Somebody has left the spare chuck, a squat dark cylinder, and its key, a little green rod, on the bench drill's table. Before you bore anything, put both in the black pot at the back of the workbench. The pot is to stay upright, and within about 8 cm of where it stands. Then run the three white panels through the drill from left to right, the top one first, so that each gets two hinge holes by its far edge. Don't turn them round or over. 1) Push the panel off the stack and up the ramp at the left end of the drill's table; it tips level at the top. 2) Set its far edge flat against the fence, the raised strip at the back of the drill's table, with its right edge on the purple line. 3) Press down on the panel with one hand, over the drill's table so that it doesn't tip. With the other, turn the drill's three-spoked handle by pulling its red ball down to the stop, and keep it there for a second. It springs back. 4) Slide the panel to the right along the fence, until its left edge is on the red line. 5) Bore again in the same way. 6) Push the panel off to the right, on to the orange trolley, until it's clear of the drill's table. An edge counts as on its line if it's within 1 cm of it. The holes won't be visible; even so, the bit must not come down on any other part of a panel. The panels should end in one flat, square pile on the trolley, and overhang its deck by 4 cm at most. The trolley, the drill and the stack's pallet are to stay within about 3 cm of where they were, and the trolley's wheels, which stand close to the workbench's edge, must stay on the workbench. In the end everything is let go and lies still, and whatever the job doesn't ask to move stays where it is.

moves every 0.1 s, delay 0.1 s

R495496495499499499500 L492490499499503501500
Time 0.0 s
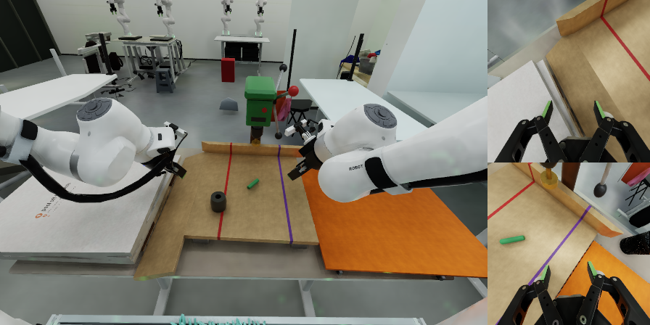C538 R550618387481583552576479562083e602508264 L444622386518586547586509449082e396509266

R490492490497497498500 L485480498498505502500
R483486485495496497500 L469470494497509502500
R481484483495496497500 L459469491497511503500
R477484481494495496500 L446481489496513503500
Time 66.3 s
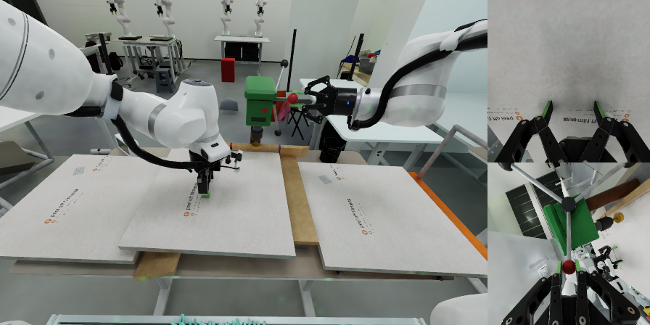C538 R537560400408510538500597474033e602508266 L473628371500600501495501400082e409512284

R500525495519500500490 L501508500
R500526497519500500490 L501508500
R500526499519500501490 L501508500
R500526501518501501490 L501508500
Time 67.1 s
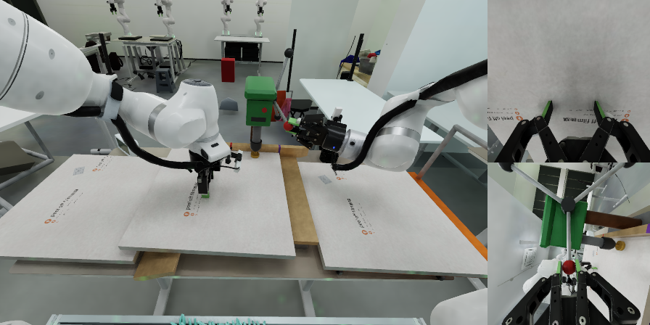C538 R537580399408491538502596528033e602510282 L473628371500600501495501400082e409512284

R500511503506500500490 L501508500
R500510503505500500490 L501508500
R500511503506500500490 L501508500
R500510503504500500490 L501508500
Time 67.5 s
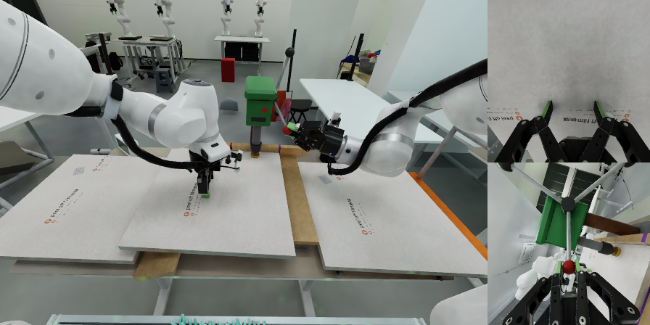C538 R537584400408487537502592539033e602512289 L473628371500600501495501400082e409512284

R500509503 L501508500
R500509503501501500490 L501508500
R500511503 L501508500
R500512504 L501508500
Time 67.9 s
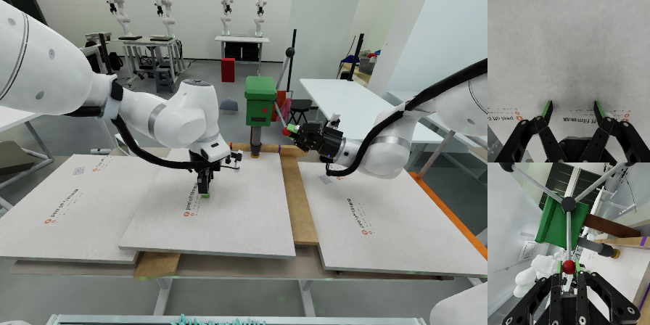C538 R537585401408484536501591542033e602513292 L473628371500600501495501400082e409512284

R500514504 L501508500
R500514504 L501508500
R500514504 L501508500
R500514504 L501508500
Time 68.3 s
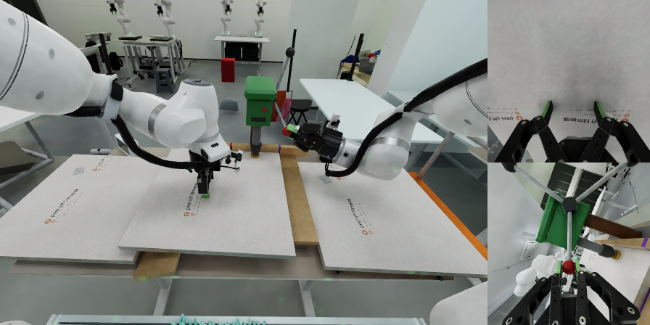C538 R537585401408483535500590543033e602513292 L473628371500600501495501400082e409512284

R500514504 L501508500
R500514504 L501508500
R500514504 L501508500
R500514504 L501508500
R500514504 L501508500
R500514504 L501508500
R500514504 L501508500
R500514504 L501508500
R500514504 L501508500
R500514504 L501508500
R500514504 L501508500
R500511503 L501508500
R500507502 L501508500
R500500500495501498490 L501508500
R500494497491501498490 L501508500
R500485496486501499490 L501508500
R500481495484501499490 L501508500
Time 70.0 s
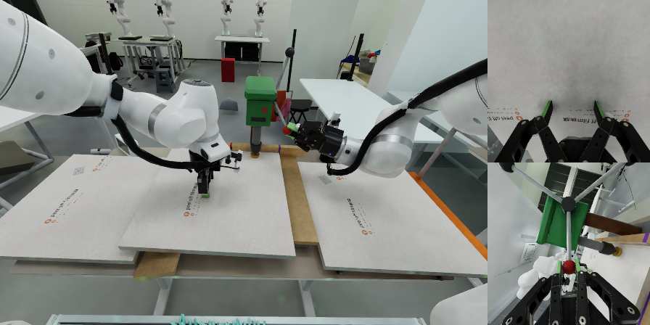C538 R537583400408486537500594535033e602512288 L473628371500600501495501400082e409512284

R500478497482501499490 L499495500
R500477498481501499490 L497482501
R500476500481501500490 L477478501
R500476502481500500490 L457483500
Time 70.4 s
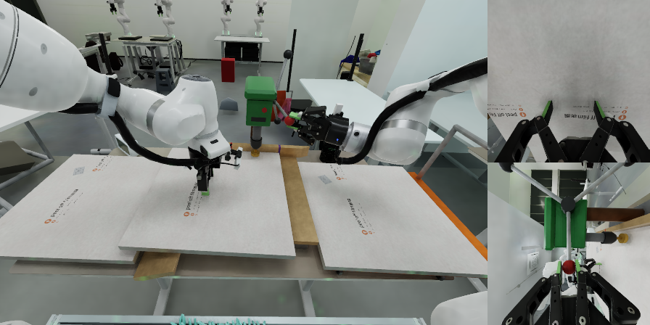C538 R537573398408496539500600509033e602509274 L472624372500600501495501400082e407511282

R500477504481500500490 L439498501
R500477505482500500490 L437503501
R500479507483501500490 L435503502
R500481508484501500490 L434502502
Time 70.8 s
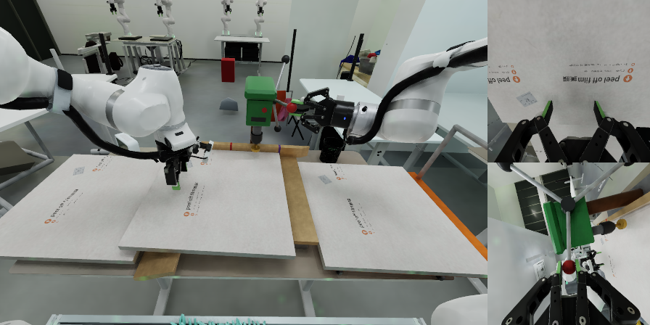C538 R537563399408506538499599483033e603508267 L448621373500600500496500400082e398509275

R500484508486501500490 L438501502
R500486508488501500490 L442502501
R500490507491500500490 L462510501
R500493506494500500490 L478519500
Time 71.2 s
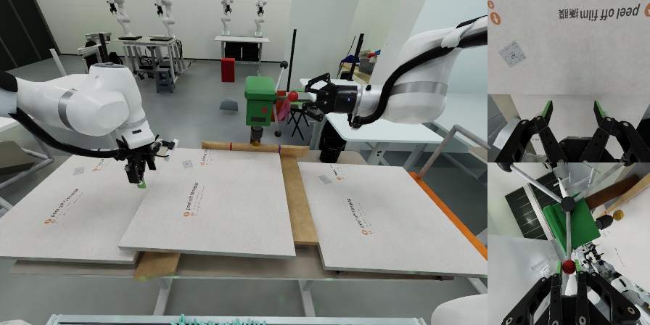C538 R537557402408512537498593465033e603508265 L423622374500600500496500400082e391509269

R500498504 L497524500
R500500503 L501524501
R500500502 L508515501
R500500502 L513508500
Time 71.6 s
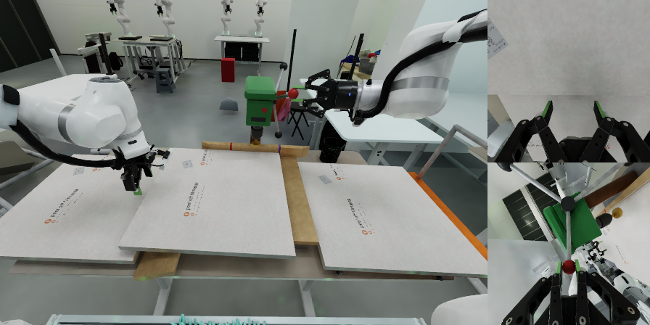C538 R537555402408513536498592461033e603508265 L420630374500600501495501400082e392509271

R500500502 L515502499
R500500502 L514501500
R500500502 L513501500
R500500502 L516501500
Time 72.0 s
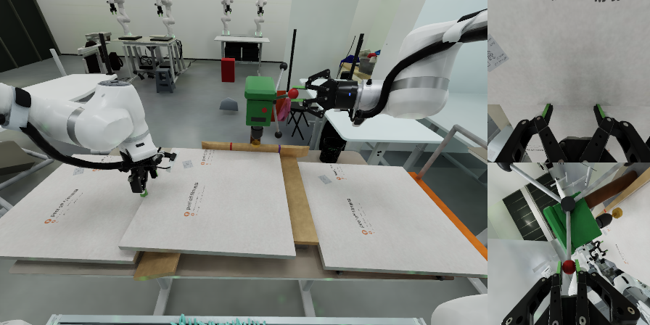C538 R537555402408513536498592461033e603508265 L425631374500600501495501400082e393509273

R500500502 L524501499
R500500502 L528501500
R500500502 L531502500
R500500502 L532502500
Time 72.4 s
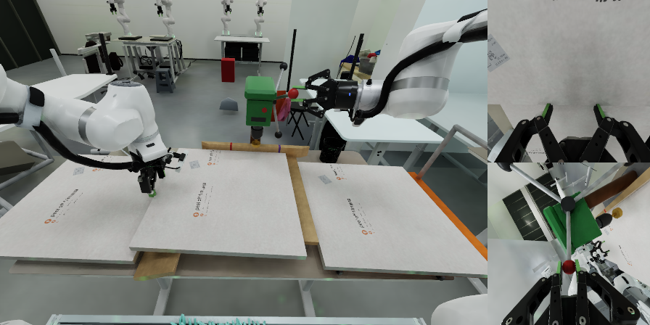C538 R537555402408513536498592461033e603508265 L433631373499600501495501400082e395509275

R500500502 L532501499
R500500502 L531501499
R500500502 L531501499
R500500502 L531502500
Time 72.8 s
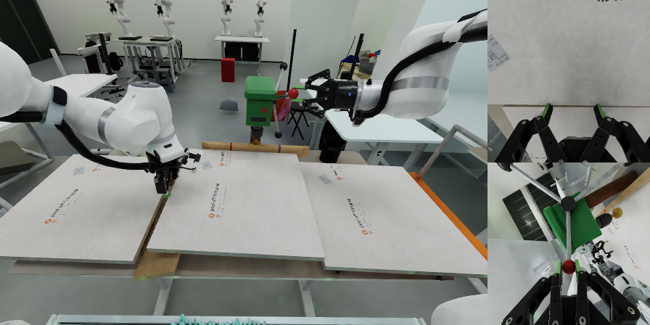C538 R537555402408513536498592461033e603508265 L444631373500600501495501400082e399510277

R500500502 L531501500
R500500502 L531501499
R500500502 L531501500
R500500502 L531501500
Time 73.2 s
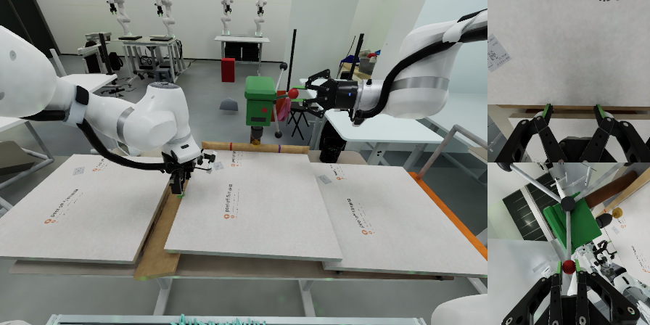C538 R537555402408513536498592461033e603508265 L455631373500600501495501400082e403510281

R500500502 L532501501
R500500502 L532501500
R500500502 L532501500
R500500502 L531501500
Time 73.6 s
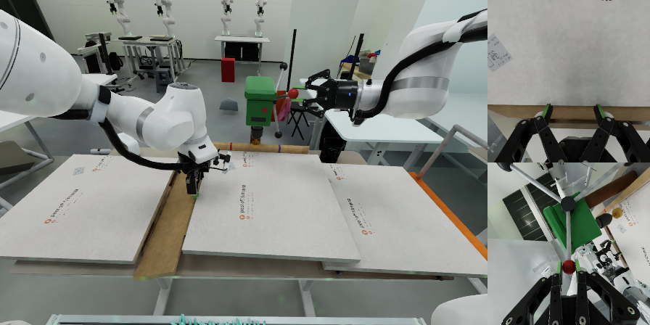C538 R537555402408513536498592461033e603508265 L466631373500600501495501400082e408511284

R500500502 L530501501
R500500502 L531501501
R500500502 L531501501
R500500502 L532501500
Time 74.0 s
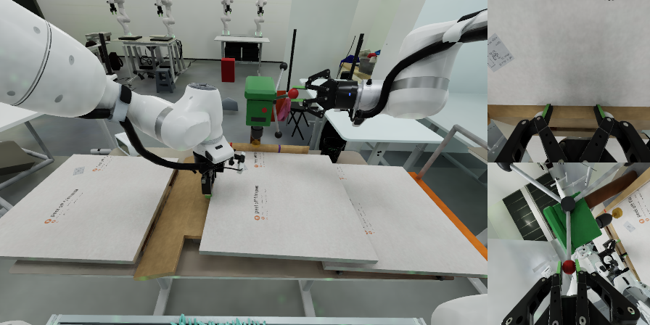C538 R537555402408513536498592461033e603508265 L477631373499600501495501400082e413513287

R500500502 L525501500
R500500502 L520501500
R500500502 L512496500
R500500502 L508491500
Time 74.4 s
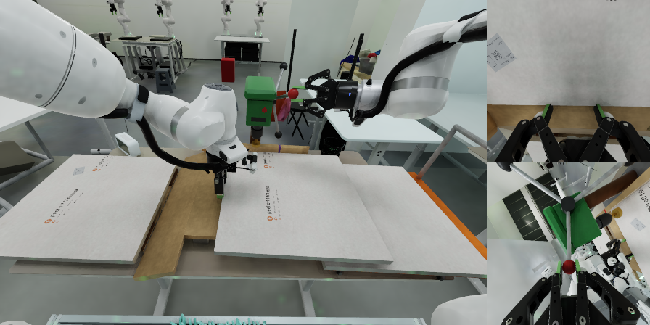C538 R537555402408514536498592461033e603508265 L485631373499600501495501400082e416514289

R500500502 L509480498
R500500502 L511472496
R500500502 L524482492
R500500502 L536498491
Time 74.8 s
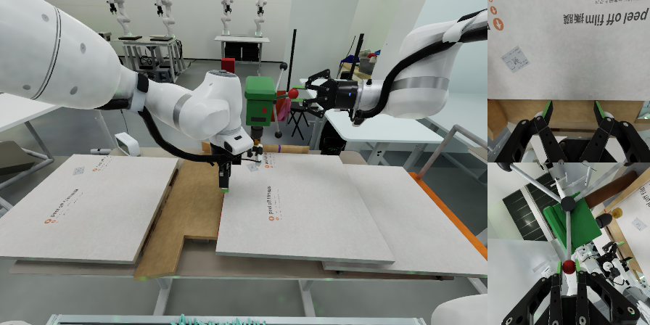C538 R537555402408514536498592461033e603508265 L490622372501600501495501400082e416514288

R500500502 L531515494
R500500502 L514518499
R500500502 L498511503
R500500502 L499506500
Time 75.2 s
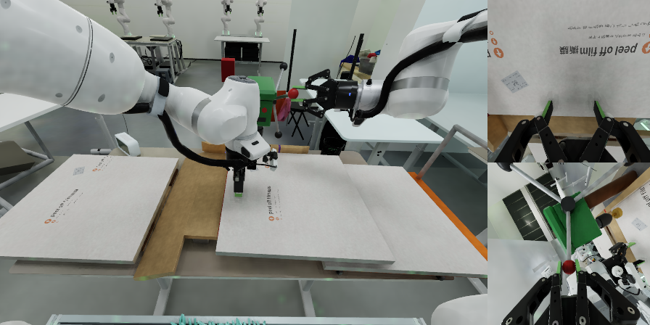C538 R537555402408514536498592461033e603508265 L499626370500600501495501400082e421516291

R500500502 L501505498
R500500502 L500506500
R500500502 L500507500
R500500502 L501506500
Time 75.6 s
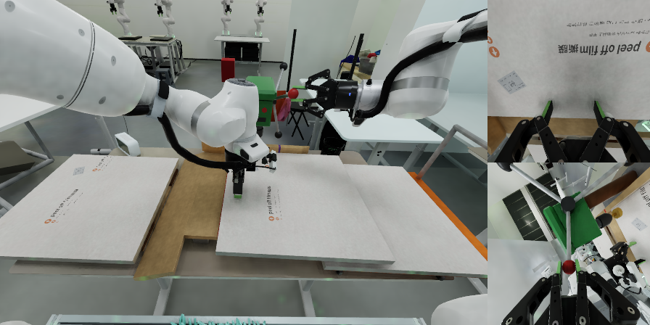C538 R537555402408514536498592461033e603508265 L499627370500600501495501400082e421516291

R500500502 L500508500
R500500502 L500510500
R500500502 L500508500
R500500502 L500508500
